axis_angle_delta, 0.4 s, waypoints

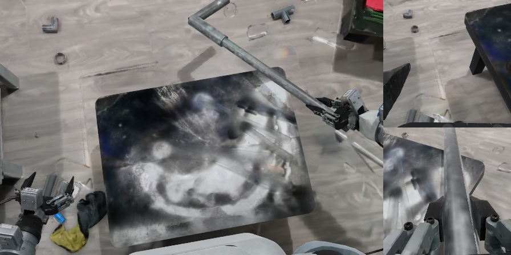R 386 -397 374, 59 52 -62, 58 -81 -14, 28. L 305 329 386, 80 -24 -56, -28 -96 1, 101. Camera 145 -13 1381, 22 -4 -97, -17 -99 0

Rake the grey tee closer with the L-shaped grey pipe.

right position: 10.5 -4.1 -1.0; rotation: -0.35 0.48 -0.81 19.3; gripper: 0.0
